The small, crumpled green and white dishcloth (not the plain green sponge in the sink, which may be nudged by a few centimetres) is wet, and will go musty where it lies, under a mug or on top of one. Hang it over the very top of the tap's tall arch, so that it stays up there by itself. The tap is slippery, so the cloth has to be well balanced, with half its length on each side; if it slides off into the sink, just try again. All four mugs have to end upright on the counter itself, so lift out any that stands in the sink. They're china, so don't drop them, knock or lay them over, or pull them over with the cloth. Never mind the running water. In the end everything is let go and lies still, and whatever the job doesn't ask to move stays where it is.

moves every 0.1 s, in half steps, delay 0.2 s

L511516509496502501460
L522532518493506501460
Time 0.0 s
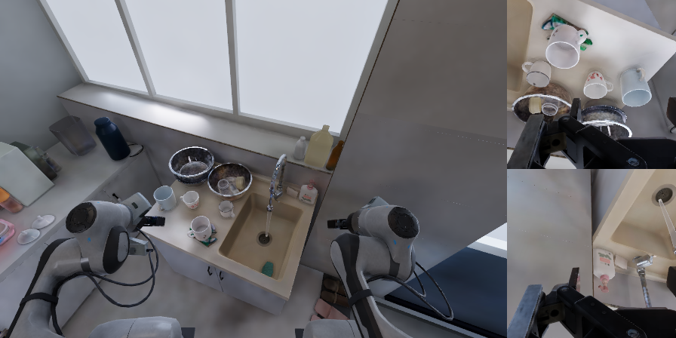C546 R585686353500588547400500500088e569644204 L404687356501588547400501501088e418643207

L548568538484512503460
L571596557477516505473
L590624575473520506489
L601640587467522506500
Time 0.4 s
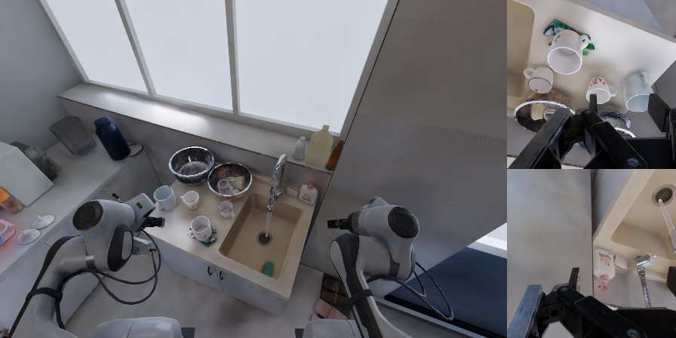C546 R585686353500588547400500500088e569644204 L407692358502590543400500504052e417639211

L606646593464522505500
L609646596463522504500
L607638600463522504500
L607636603464520503500
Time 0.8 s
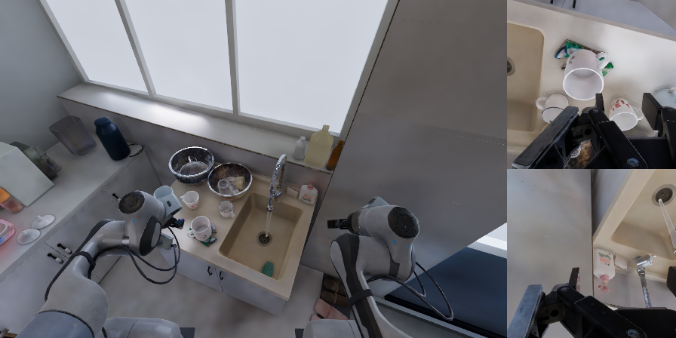C546 R585686353500588547400500500088e569644204 L420712367502596529401497516045e414626231

L600626598467518503500
L595616592469516501500
L581596580476514500500
L572578570480512499500
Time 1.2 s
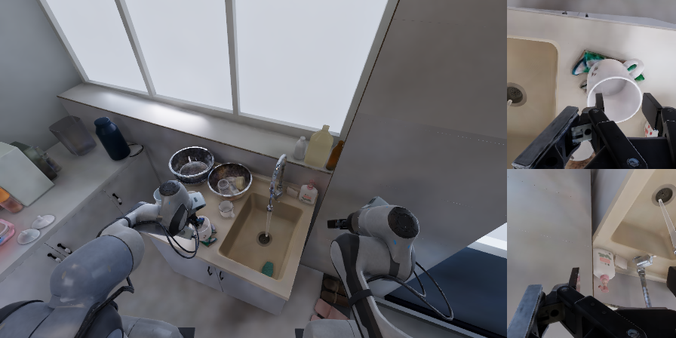C546 R585686353500588547400500500088e569644204 L434732377500599512404497528045e417617263

L554554554486508499500
L542536540489506499500
L527516527493504498500
L518500516
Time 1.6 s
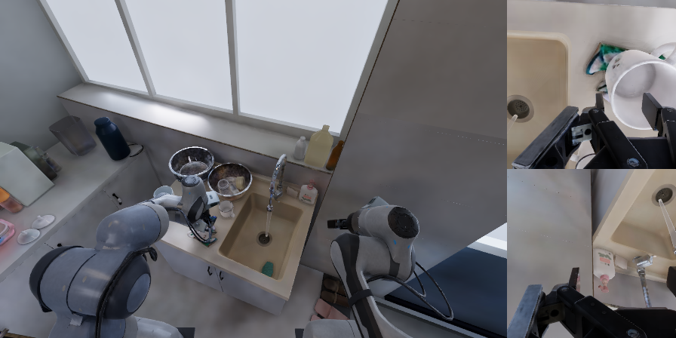C546 R585686353500588547400500500088e569644204 L443746386500600502406499534045e421618285

L510492508
L508488503
L507488502
L507490502
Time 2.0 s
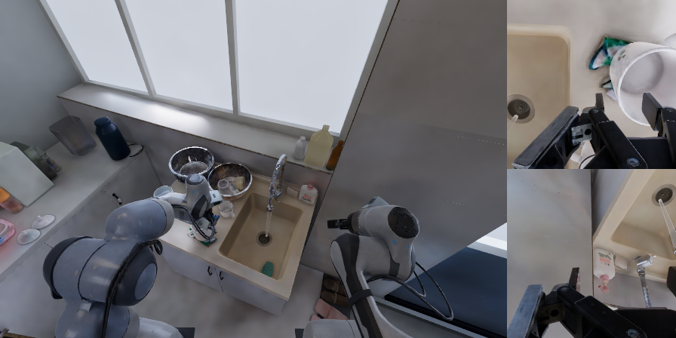C546 R585686353500588547400500500088e569644204 L445748388500600501406500535045e422619290

L507490502
L506494500
L506496497
L503500497
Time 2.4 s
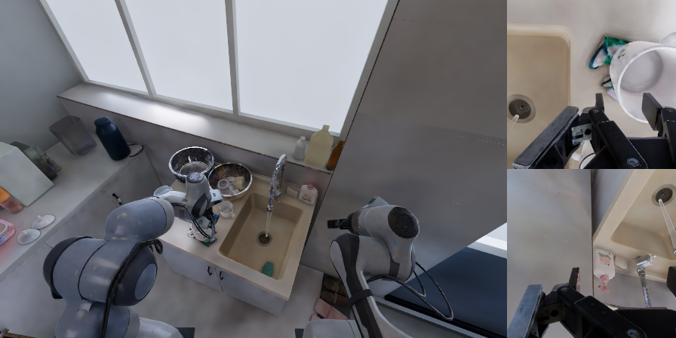C546 R585686353500588547400500500088e569644204 L445747389500600500406500535045e422619290

hold
hold
hold
L499516496
